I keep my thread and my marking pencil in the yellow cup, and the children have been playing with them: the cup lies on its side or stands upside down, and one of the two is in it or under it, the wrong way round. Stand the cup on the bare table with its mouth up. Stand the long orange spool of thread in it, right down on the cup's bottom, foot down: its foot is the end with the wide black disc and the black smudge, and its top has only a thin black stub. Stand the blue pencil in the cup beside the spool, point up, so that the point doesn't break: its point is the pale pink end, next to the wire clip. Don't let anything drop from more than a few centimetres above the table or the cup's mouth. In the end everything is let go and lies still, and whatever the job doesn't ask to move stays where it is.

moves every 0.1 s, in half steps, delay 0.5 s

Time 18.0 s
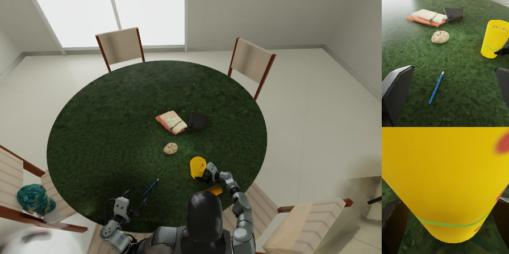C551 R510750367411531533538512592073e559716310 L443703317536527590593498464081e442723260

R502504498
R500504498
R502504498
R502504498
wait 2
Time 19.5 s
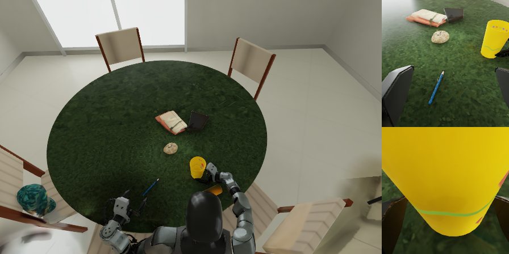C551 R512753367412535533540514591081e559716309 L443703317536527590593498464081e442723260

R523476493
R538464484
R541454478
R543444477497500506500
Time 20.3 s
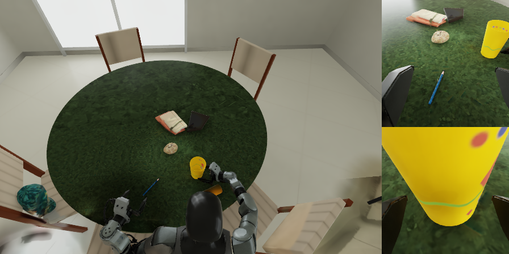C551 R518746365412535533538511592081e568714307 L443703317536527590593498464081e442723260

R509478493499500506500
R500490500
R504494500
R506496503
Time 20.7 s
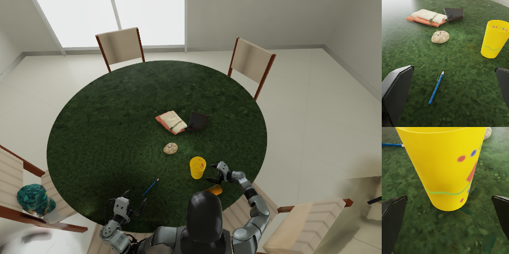C551 R527737361412535533539511592081e577710303 L443703317536527590593498464081e442723260

R504496502
R504498502
hold
hold
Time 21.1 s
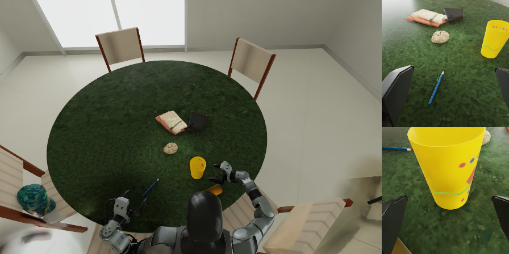C551 R528735360411533532538512592081e580708301 L443703317536527590593498464081e442723260

hold
hold
R507502495504492496493
R513504487509486491493
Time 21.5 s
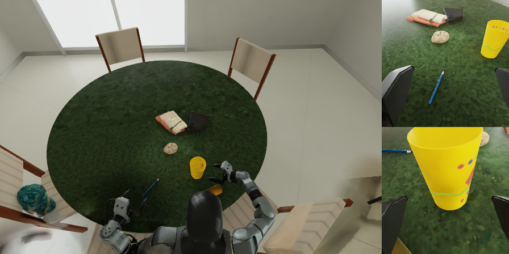C551 R528735360411532533538512592081e580708301 L443703317536527590593498464081e442723260

R527506479518474484495
R533506472523466478500
R540508466525464477500
R542508465525464477500
R542510463525462477500
R544512463523462476500
R544510465523462474500
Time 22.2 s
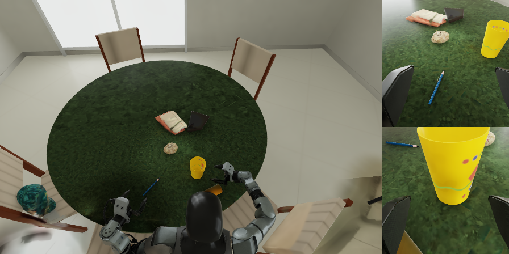C551 R532735357410535524527504596074e581707301 L443703317536527590593498464081e442723260

R540510468523466476500
R529508477518476484500
R522508482516478486500
R520508484514478485500
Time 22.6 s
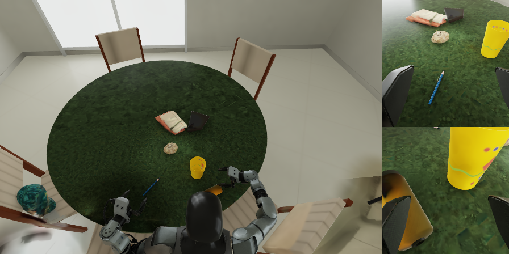C551 R540736350411545508503486599074e582706300 L443703317536527590593498464081e442723260

R518510484514478483500
R512510487509484489500
R508512487512480487500
R507514489514476483500e490488515
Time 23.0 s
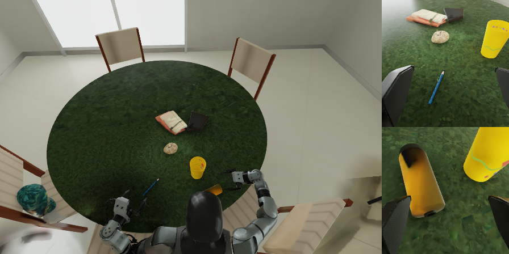C551 R544736346414552501487478597074e582705301 L443703317536527590593498464081e442723260

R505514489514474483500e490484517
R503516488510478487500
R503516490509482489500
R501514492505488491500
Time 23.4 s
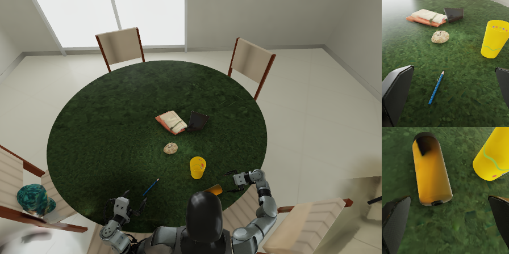C551 R547737344418557496476472593074e581704302 L443703317536527590593498464081e442723260

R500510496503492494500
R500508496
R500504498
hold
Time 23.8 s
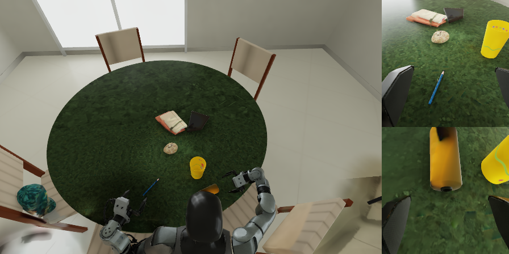C551 R548739343424564491461467586074e580703304 L443703317536527590593498464081e442723260

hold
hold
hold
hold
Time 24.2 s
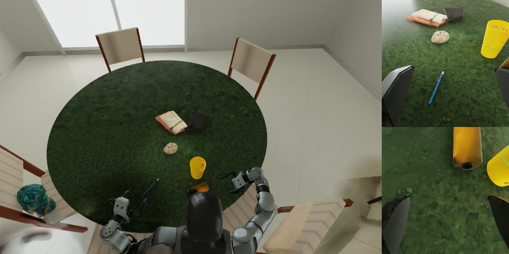C551 R547740342426566489458466584074e579702305 L443703317536527590593498464081e442723260

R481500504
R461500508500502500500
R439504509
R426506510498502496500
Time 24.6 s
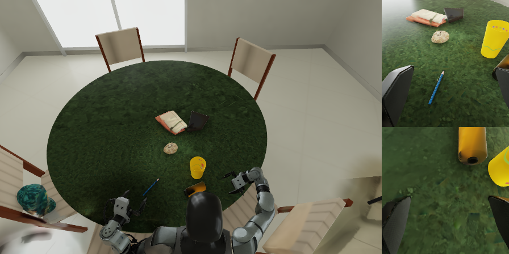C551 R547740342426566488457467584074e579702305 L443703317536527590593498464081e442723260

R441506507
R439512505498502496500
R431514508
R441512505
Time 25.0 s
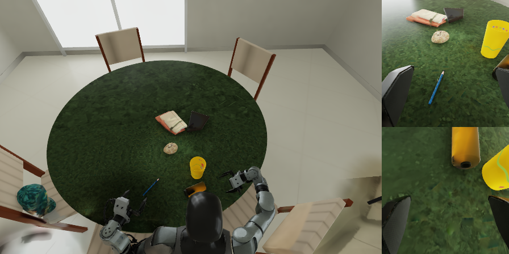C551 R542739344425565490459465584074e579701305 L443703317536527590593498464081e442723260

R456528501498502496500
R464540500
R470536499
R480534498
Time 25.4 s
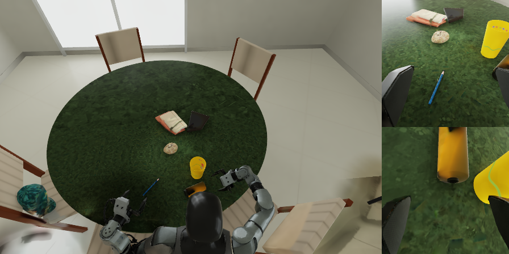C551 R530740346425566491460466585074e577700307 L443703317536527590593498464081e442723260

R484532498
R482530496
R484526498
R488522497
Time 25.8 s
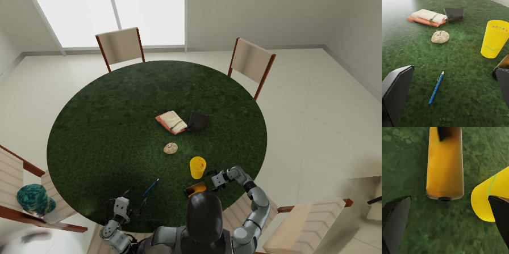C551 R522745346426566491460467586074e574702309 L443703317536527590593498464081e442723260

R488520497
R490518497
R488518497
R489518495
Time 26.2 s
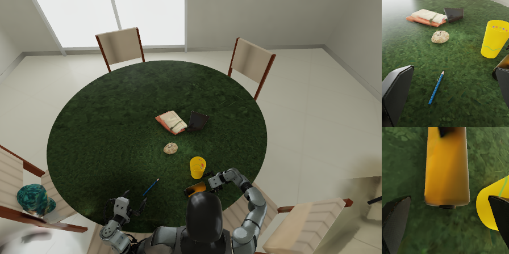C551 R519749346426567492461467586074e572704310 L443703317536527590593498464081e442723260

R492512495502498500460
R496508496500498500460
R496504496500498500460
R496504496500498498460
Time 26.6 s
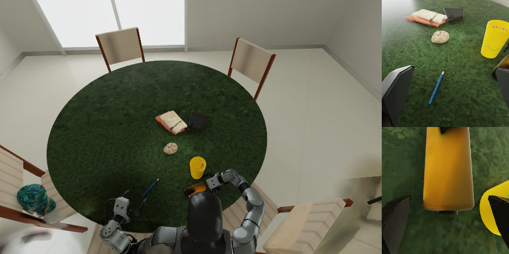C551 R518752346426567492461467586074e570706310 L443703317536527590593498464081e442723260

R496504496500498498460
R498504496500498498460
R500504498
R500504498
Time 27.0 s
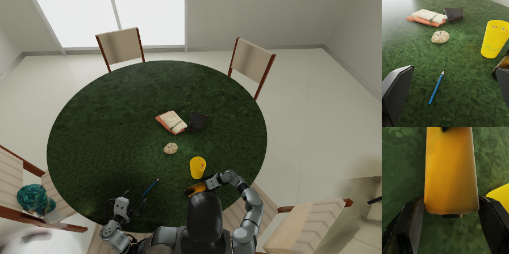C551 R517752346426567492461467586048e570706310 L443703317536527590593498464081e442723260

hold
hold
R500484496
R502464496502498498490
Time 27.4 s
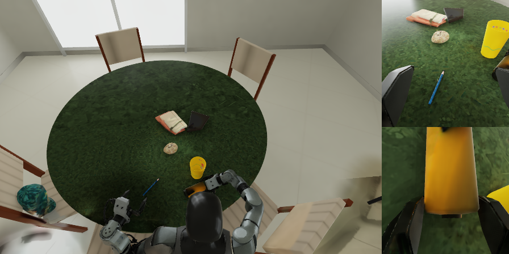C551 R517752346426567492461467586048e569706310 L443703317536527590593498464081e442723260

R501436494515490490490
R494412495528484487490
R493412493534478482490
R491424491532478480490
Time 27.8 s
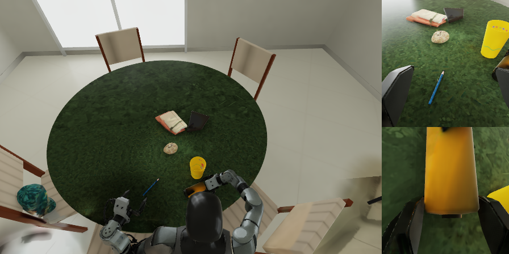C551 R517752346426567492460467586047e571705310 L443703317536527590593498464081e442723260

R494430495534478480490
R498434498535478478490
R498436500535478478490
R496436502534478480490
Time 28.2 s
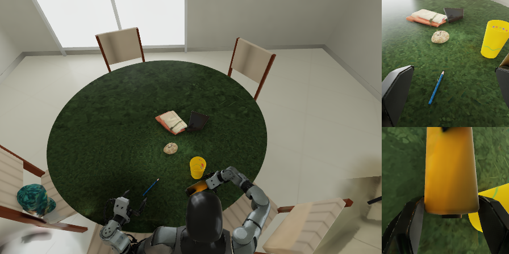C551 R518740345434575495450461577047e575697310 L443703317536527590593498464081e442723260

R497438506536480480490e498472500
R499440506536480480490e496476500
R499438510538480480490
R497434512538480480490
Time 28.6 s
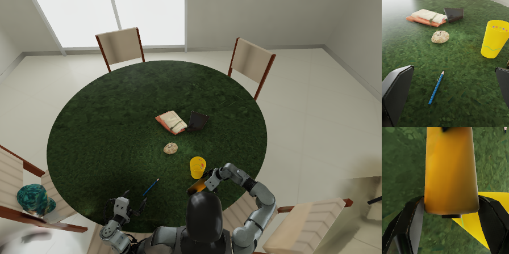C551 R518729344446584503434456561047e576688309 L443703317536527590593498464081e442723260

R497438512537480478490
R499440512537478478490
R496442516537478478490
R494442517536478480490
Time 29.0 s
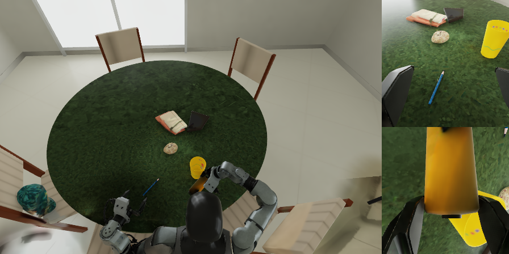C551 R518720344457589514421455542047e575682309 L443703317536527590593498464081e442723260

R491442523536478480490
R493442525536480480490
R490444533537480478490
R490446539537480478490e470462499
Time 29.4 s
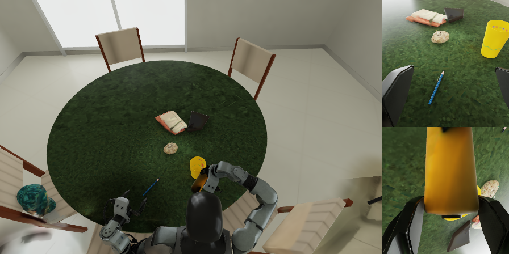C551 R518709346468590530409462519047e573676310 L443703317536527590593498464081e442723260

R486456551537480478490e464466502
R485468561535480478490
R485488563531482479490
R490490557526488483490
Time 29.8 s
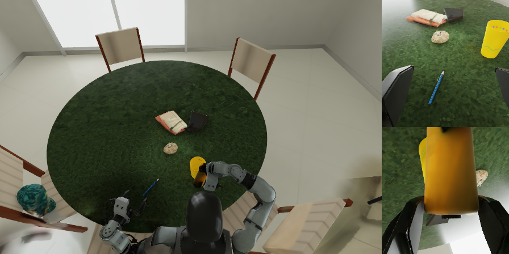C551 R516702349475587543404472501047e569672310 L443703317536527590593498464081e442723260

R492494549521492488490
R494492540519492492490
R497492526513496495490
R498494522511498495490
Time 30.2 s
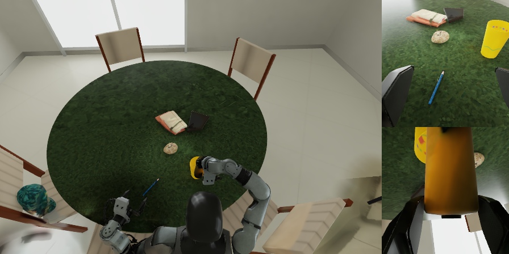C551 R512696359480579558402488482047e562668312 L443703317536527590593498464081e442723260

R494496519508498497490
R496494520508498497490
R496494520508498497490
R496496520508498497490
